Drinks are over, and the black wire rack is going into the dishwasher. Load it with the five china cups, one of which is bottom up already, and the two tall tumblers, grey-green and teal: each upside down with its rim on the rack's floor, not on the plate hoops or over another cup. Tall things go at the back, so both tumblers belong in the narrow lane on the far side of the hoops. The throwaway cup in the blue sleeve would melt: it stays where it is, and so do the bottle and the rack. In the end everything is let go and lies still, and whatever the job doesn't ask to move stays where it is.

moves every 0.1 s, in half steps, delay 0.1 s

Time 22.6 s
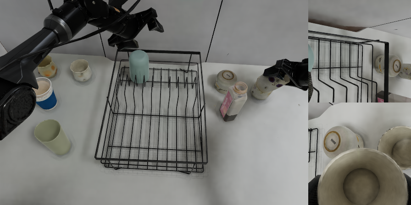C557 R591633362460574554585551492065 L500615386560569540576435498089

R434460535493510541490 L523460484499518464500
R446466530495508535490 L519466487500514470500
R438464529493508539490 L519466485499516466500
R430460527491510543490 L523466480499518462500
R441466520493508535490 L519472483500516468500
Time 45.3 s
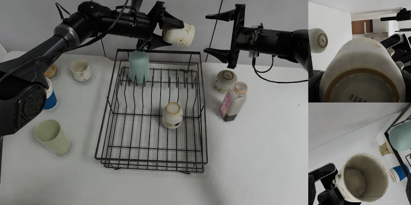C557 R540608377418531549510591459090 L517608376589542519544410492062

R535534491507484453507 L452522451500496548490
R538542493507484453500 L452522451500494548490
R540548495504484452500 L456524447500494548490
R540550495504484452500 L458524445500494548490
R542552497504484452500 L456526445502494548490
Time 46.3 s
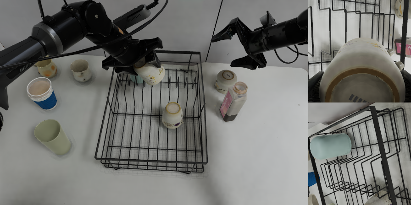C557 R553620373439571536567570476096 L498618355545587522589455497062

R536548503504480450500 L452528447504492548490
R538548503504480450500 L452528451504492548490
R538546505506482451500 L463526465503492544490
R538546505506482451500 L470526476503494540490
R539544509506482451500 L483532493502496528490
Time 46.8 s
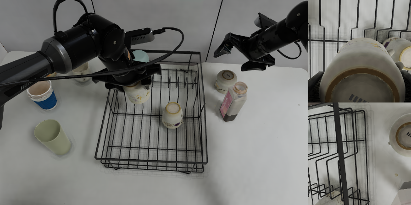C557 R560629371461587530590543491096 L490624344513596523599487500062

R539546511506482451500 L492544505499498518490
R537544513506482451500 L497536508501498510490
R533546516506480451500 L499520508
R527546518507482453500 L500506506
R522544520505484460500 L501502508
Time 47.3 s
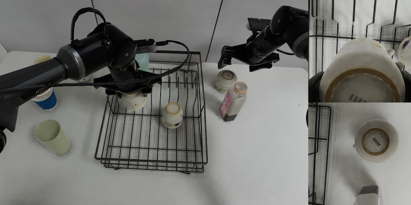C557 R566635371485595529599514505096 L489629343505597522600494502062

R513534519504490472500 L500502506
R509528519503496484500 L500502506
R505526520503498492500 L500502506
R503526520 L500502504
R502524522506500498500
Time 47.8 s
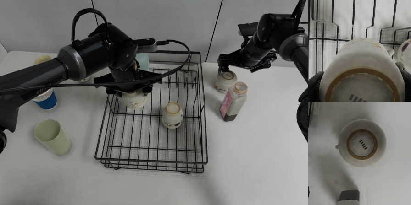C557 R567640372494596528599503511096 L489629344505597524600495501062

R502524522
R502524522
R501522516
R503516514
R503510514
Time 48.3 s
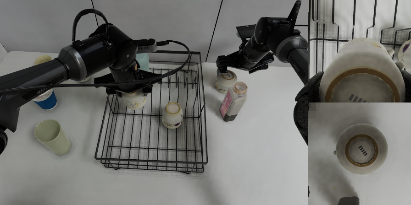C557 R567643373494596529599503511096 L489630344505597524600495501062

R503510512
R503510512
R503510512
R503510510
R502506506
R500502504
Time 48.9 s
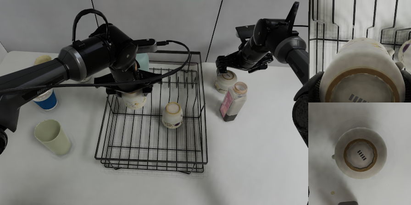C557 R568644375495595530599502511096 L489630344505597524600495501062

hold
hold
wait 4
R500512506 L502512502496500502490
R501528510 L504526504492500507490
R499546518 L506552504491500509490
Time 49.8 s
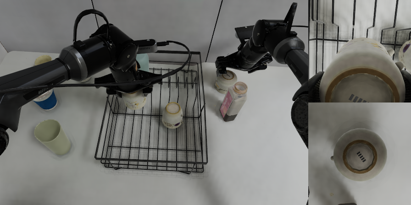C557 R567646375495595530599501511096 L489631345504597523600496502062

R500560522 L504570502489500509490
R499552520 L502564500491500509490
R499546518 L502570502492500505490
R499540520 L500576500494500504490
R499530516 L498562498
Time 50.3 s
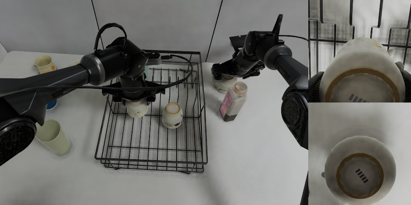C557 R567656378495596529599502511096 L490644345499599517600501501062

R499526514 L496552496
R499524512 L496542498
R499514510 L496534500498500502490
R498506506 L496532498
R498500504 L496522496
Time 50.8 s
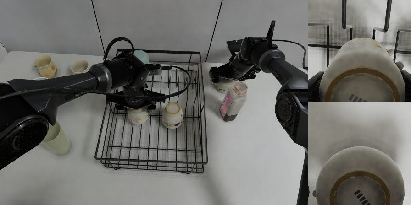C557 R567662380495595529599501511096 L490654345498599516600502501062

R500496504 L494512496
R500496504 L496506498498498502514
L496502498498498502512
R500500500500502500464 L496502496498498502508
R500500498500502500464 L496502496
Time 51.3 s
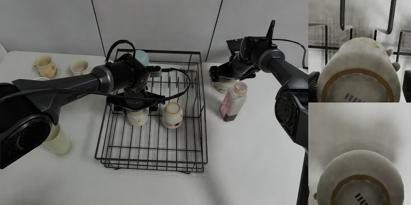C557 R567662381495595530599501511083 L490655345498599515600502501073

R500502498500500500477 L496484496
R500502498498500500489 L496464496
R500502498498500500489 L494436502500500500500
R500502498500500500489 L491416509502502498500
L491412513
